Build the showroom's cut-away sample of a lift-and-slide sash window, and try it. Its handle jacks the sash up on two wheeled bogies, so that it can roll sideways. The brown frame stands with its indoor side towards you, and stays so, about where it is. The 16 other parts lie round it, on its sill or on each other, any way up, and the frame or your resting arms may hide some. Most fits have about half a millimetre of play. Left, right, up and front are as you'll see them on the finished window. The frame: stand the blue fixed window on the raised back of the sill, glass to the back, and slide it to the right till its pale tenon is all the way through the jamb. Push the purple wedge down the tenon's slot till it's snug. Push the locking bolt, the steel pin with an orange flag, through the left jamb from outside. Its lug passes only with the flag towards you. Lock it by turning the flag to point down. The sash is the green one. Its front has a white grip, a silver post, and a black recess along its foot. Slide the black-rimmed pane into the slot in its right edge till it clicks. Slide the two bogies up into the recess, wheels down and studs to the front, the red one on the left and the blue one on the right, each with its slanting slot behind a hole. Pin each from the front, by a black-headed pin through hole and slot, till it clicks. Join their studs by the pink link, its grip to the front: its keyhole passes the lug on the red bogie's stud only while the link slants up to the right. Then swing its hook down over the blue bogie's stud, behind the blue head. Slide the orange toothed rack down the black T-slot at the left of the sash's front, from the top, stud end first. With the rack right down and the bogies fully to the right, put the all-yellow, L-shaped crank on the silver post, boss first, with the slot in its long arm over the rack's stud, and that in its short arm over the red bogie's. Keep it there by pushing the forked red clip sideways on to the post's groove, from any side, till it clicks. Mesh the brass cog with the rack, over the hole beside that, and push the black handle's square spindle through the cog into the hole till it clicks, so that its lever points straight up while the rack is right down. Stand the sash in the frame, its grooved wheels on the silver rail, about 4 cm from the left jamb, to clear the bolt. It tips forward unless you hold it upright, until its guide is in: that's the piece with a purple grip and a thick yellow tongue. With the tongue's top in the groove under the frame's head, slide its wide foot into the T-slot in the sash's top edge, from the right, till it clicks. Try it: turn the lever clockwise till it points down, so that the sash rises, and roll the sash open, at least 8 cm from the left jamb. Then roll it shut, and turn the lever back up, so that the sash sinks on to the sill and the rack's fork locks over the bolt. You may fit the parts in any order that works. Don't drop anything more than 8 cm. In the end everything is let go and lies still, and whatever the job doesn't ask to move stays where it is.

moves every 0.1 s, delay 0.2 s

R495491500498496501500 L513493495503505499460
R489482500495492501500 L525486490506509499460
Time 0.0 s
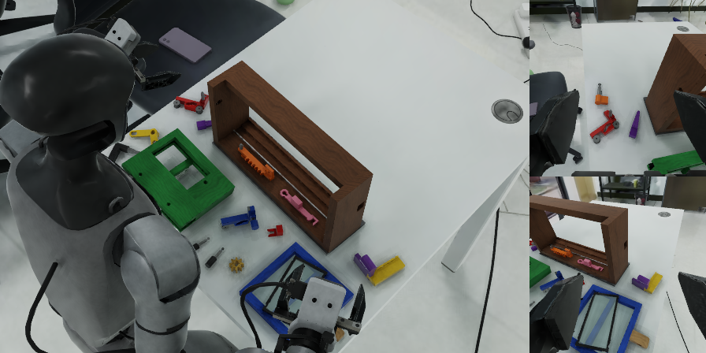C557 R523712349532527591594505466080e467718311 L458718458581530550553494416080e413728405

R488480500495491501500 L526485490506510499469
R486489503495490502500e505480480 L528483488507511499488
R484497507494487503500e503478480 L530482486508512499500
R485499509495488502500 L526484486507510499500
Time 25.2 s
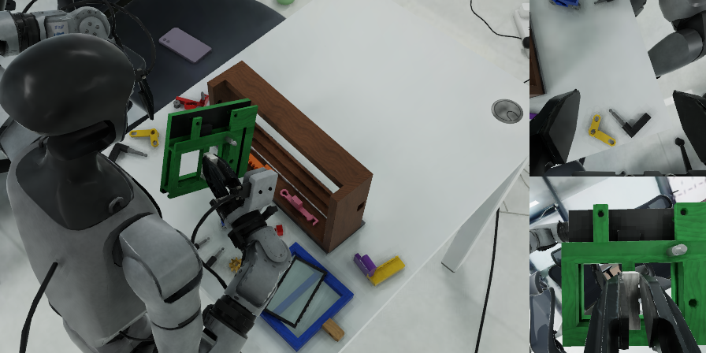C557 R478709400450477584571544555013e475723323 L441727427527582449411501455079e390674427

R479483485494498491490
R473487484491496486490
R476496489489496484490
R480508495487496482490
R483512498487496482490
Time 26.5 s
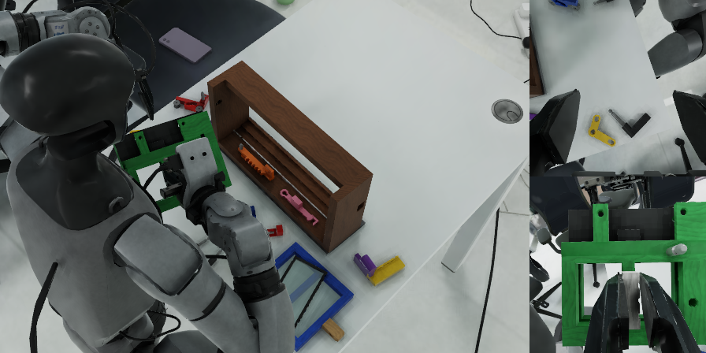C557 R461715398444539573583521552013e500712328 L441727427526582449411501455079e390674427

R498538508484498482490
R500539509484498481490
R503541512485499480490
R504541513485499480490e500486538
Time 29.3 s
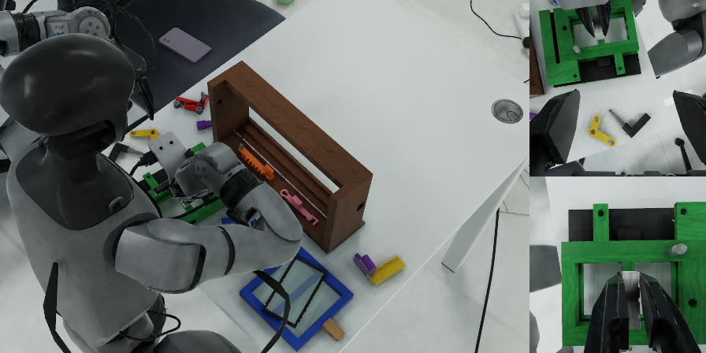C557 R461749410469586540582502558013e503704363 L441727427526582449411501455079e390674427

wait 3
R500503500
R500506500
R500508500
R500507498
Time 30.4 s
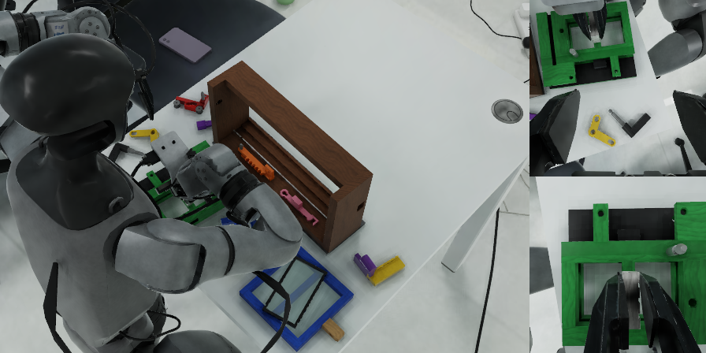C557 R462750411471586542582500557013e503705363 L441727427526582449411501455079e390674427

R499506498
R499506498
R499504497
R499503497
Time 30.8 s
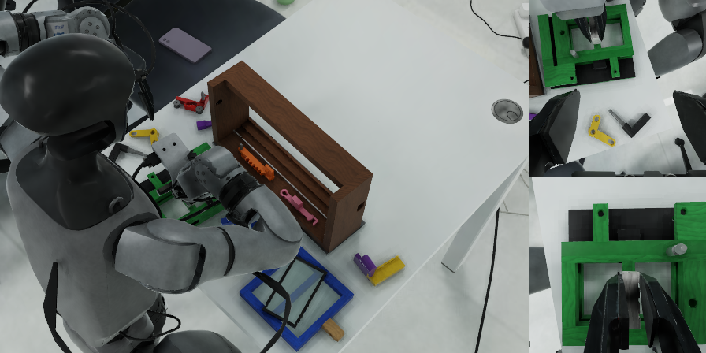C557 R462752411471586542582500557013e503705362 L441727427526582449411501455079e390674427

R499503497
R498502497
R499502498
hold
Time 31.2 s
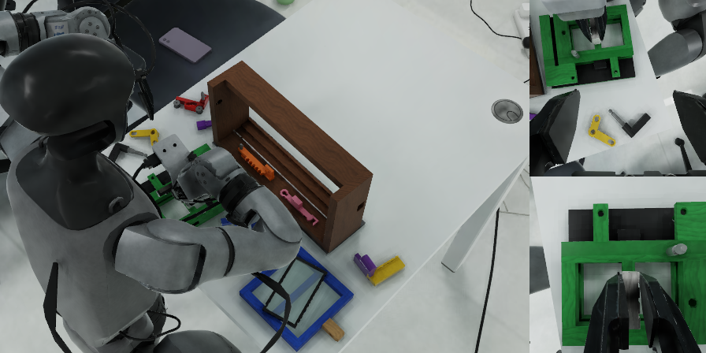C557 R462752411471586541582501557013e503705362 L441727427526582449411501455079e390674427

R500500500
R501499500
R501499501500500500514
R500499501500500500511
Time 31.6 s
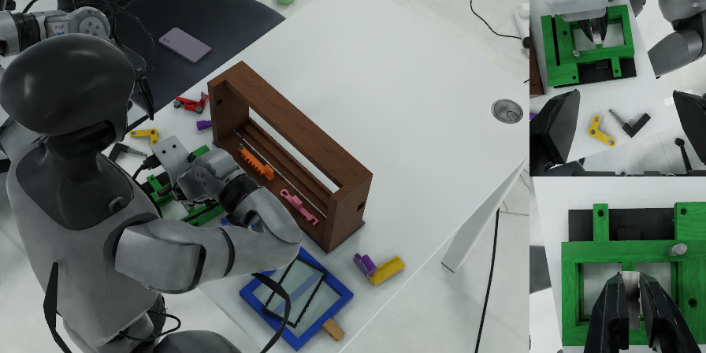C557 R461753410470586541582501557013e503706362 L441727427526582449411501455079e390674427

R501499501500501499508
R502500500
R503500500
hold
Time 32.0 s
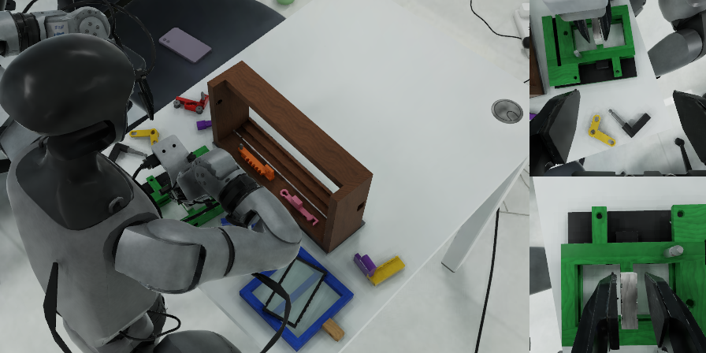C557 R462752411471586542582500557023e503706362 L441727427526582449411501455079e390674427

R502494496
R505488494
R505481491
R508478489
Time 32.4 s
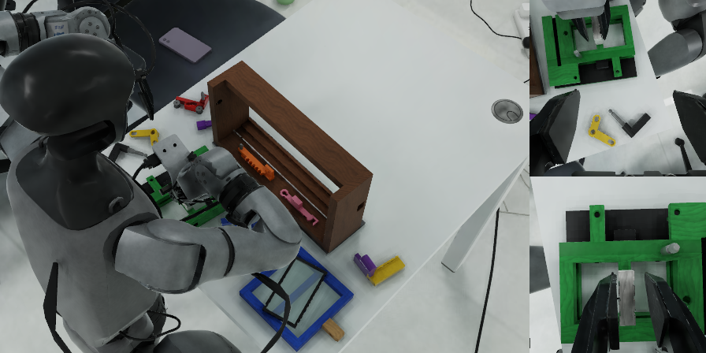C557 R462751410471586541583501556023e503705362 L441727427526582449411501455079e390674427

R504484492
R501492495
R500498499
hold
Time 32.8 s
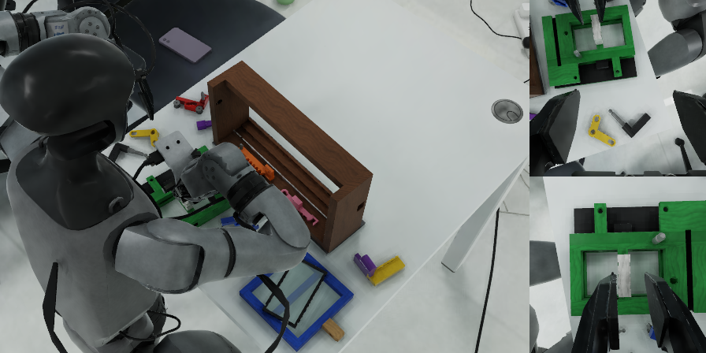C557 R464745407471586541583501556023e505703360 L441727427526582449411501455079e390674427

hold
hold
R508494493503502502512
R517488487506504503512
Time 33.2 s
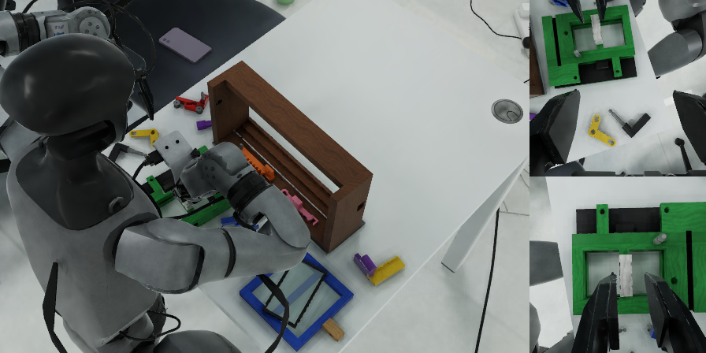C557 R464745407471586541582501557023e506703359 L441727427526582449411501455079e390674427

R524489481510507505507
R525491481513508506500
R518494488511506504500
R517494491513504505500
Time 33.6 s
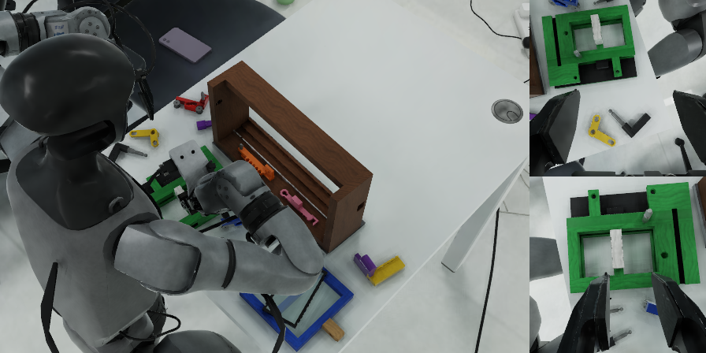C557 R471743401471583548586501550034e509701348 L441727427526582449411501455079e390674427

R522497488514506506500
R523499489512506503500
R519497493514504504500
R523500490514506505500
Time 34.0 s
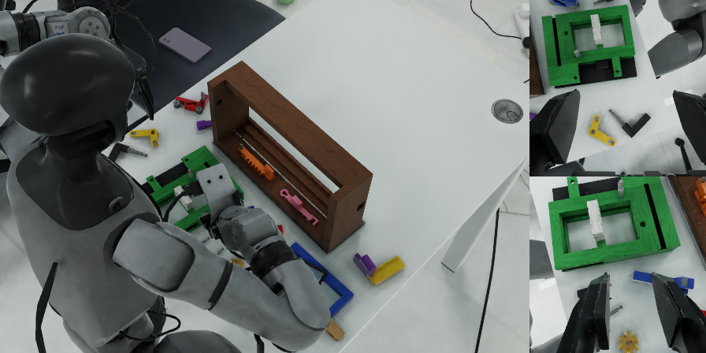C557 R480744394473575560591501541034e509698328 L441727427526582449411501455079e390674427

R522503490511506503500
R519500495512504502500
R518503494510504502500
R520507490508505503500
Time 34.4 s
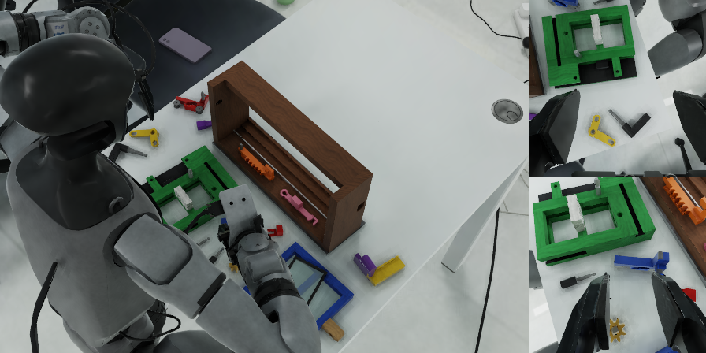C557 R487745390474564572594500533034e505694316 L441727427526582449411501455079e390674427

R515504493507503502500
R511506495505503501500
R507508496504502501500
R505509497503502502500
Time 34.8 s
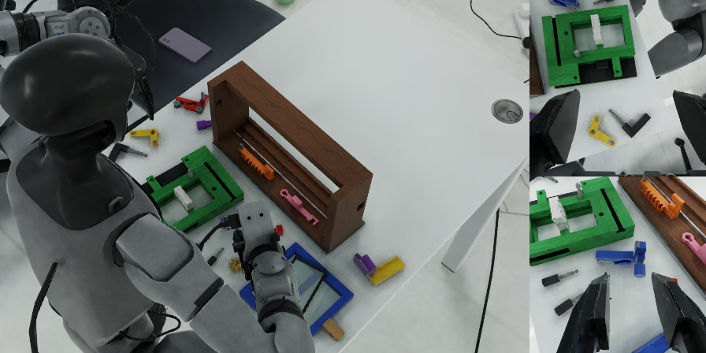C557 R493746388477556580596500527034e503694313 L441727427526582449411501455079e390674427

R504509496502502501500
R503508496502502501500e493508496
R502508495
R503507496501501501500
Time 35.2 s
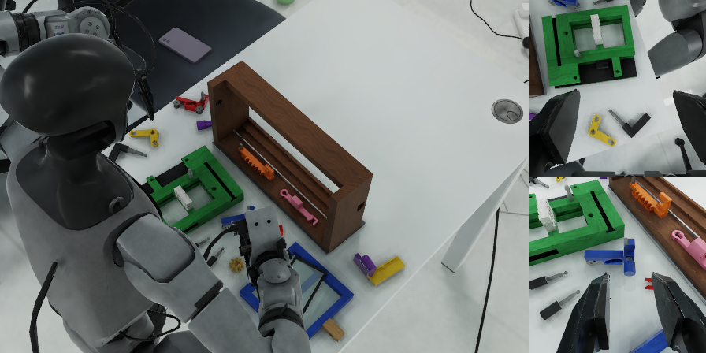C557 R496748388479552583597500524034e501696312 L441727427526582449411501455079e390674427

R503506496
R501506495501501501500
R500505495
R498504495
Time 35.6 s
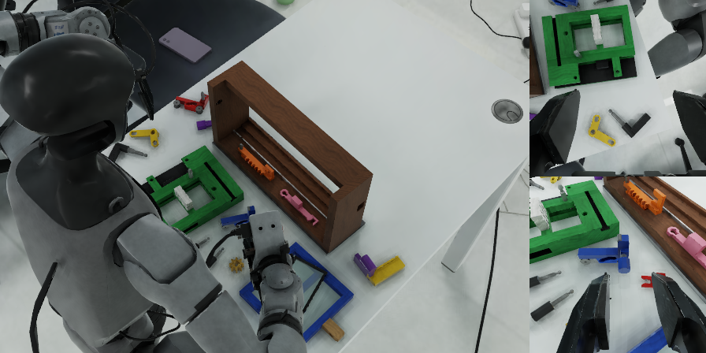C557 R497749388481549585598501522034e500699312 L441727427526582449411501455079e390674427

R497504496
R497503496
R497504495
R497503496
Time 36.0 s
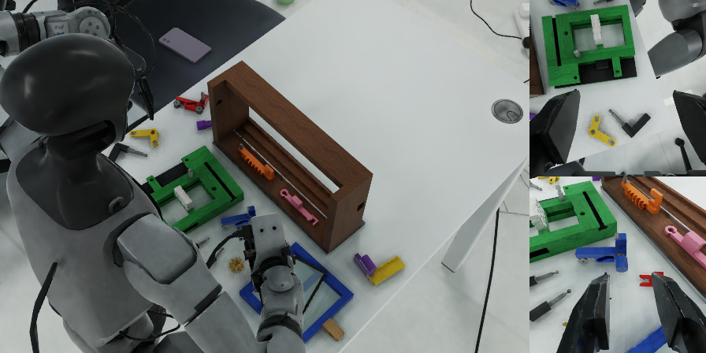C557 R498750388481548586598500521034e500699312 L441727427526582449411501455079e390674427

R498502497
R499501498
R499501499
hold
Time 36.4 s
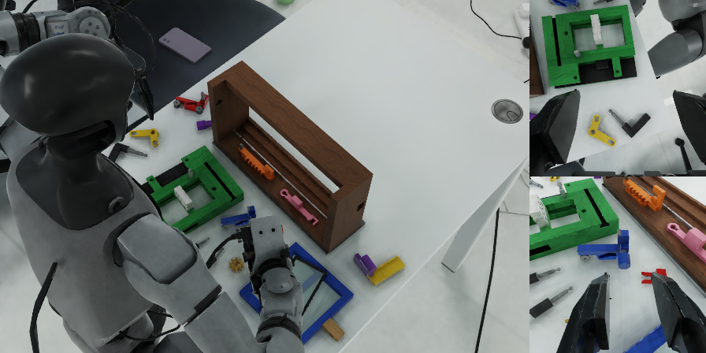C557 R497750387481549585598501522034e499699311 L441727427526582449411501455079e390674427

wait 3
R497504507
R495508512
R496510514499499500500
R499510511
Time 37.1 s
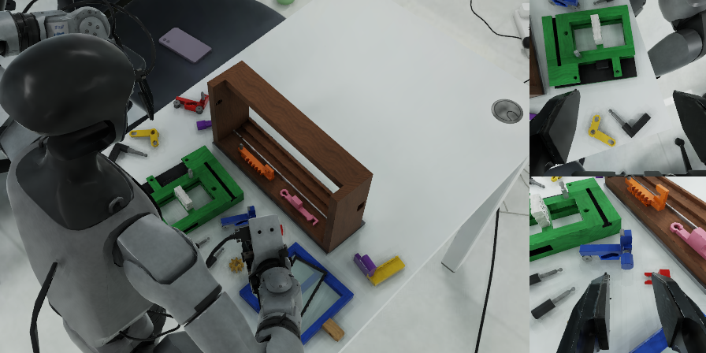C557 R496751389480548585597501522034e499700312 L441727427526582449411501455079e390674427

R499508509
R499507507
R499505506
R500503504
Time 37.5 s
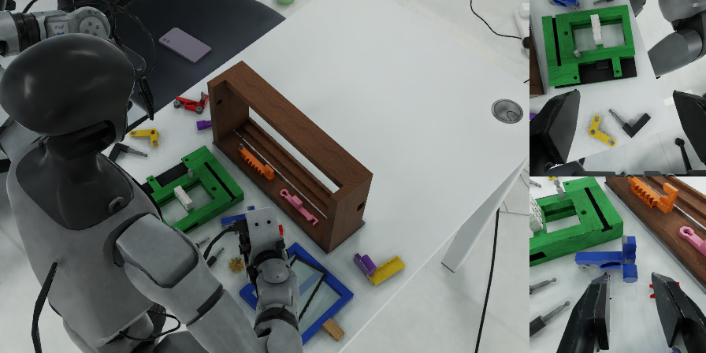C557 R495754393479549585597502523034e499704315 L441727427526582449411501455079e390674427

R500503504
R501503505
R500503506
R500502505
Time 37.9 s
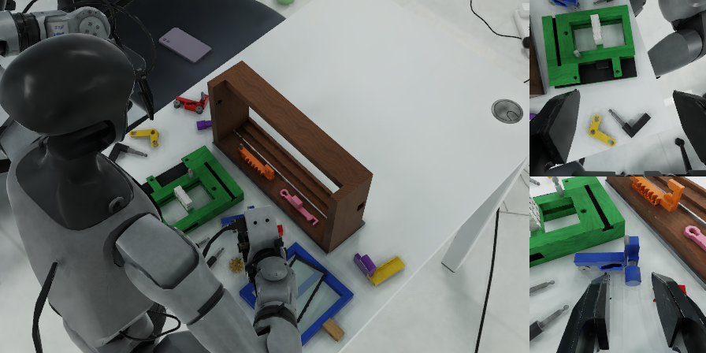C557 R495755394479549584597502523034e499705316 L441727427526582449411501455079e390674427

R500502504
R501502504
R501501504
R501500503
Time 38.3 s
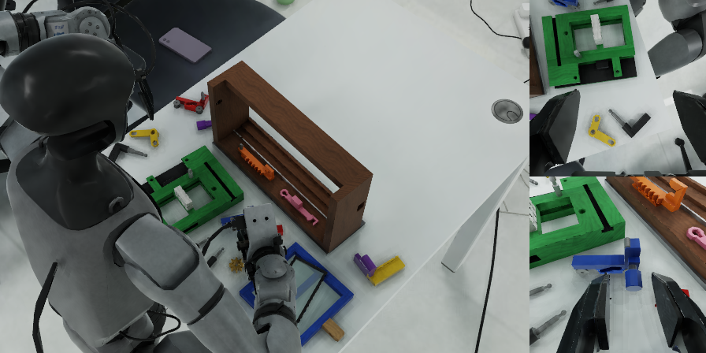C557 R494756395479550584597502523034e499706317 L441727427526582449411501455079e390674427

R501500502500500499465
R500500502500500499465
R500499502501500499480
R500499502501500500488
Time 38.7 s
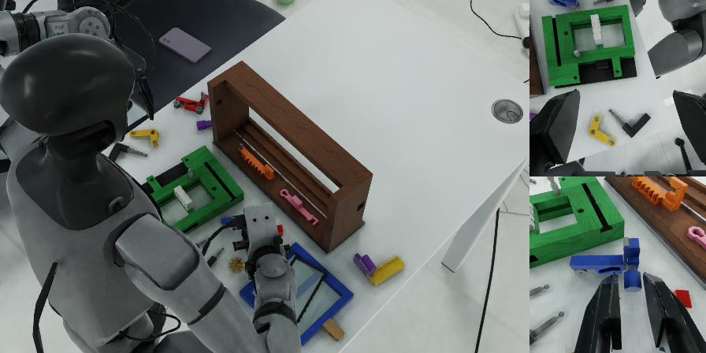C557 R495756396479550584597502523016e499707318 L441727427526582449411501455079e390674427

R500499501501500500488
R501500501500500500488
hold
hold
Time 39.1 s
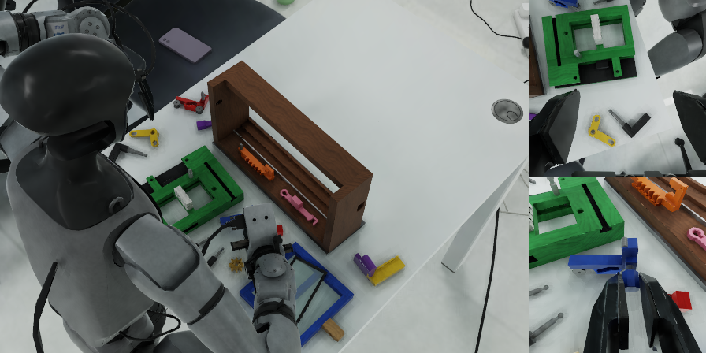C557 R494756396479550584597501523013e499707318 L441727427526582449411501455079e390674427

hold
hold
R500489500
R500478500
R497465501501499499490
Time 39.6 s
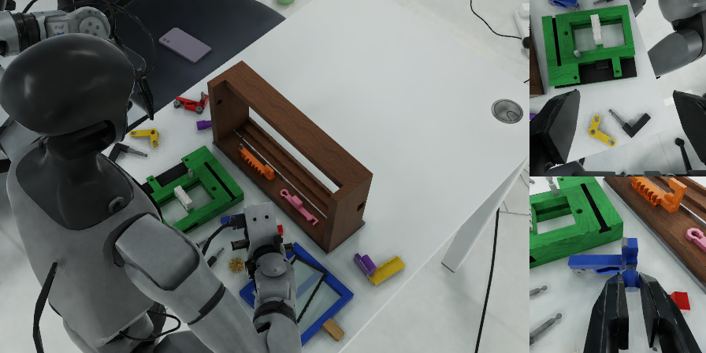C557 R495756396479550584597501523013e500706318 L441727427526582449411501455079e390674427

R495459504503498498490
R491463505505493494490
R489468506507489491490
R489474505507486487490
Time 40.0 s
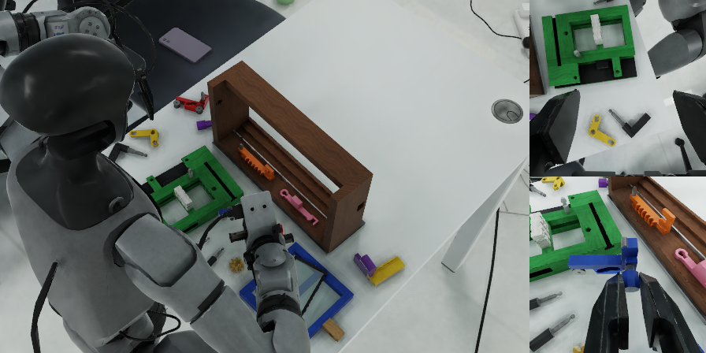C557 R494746396479550584597498526013e502700316 L441727427526582449411501455079e390674427

R489477505508485485490
R488480505508484485490e502497502
R488483505508484485490
R488484506508484484490
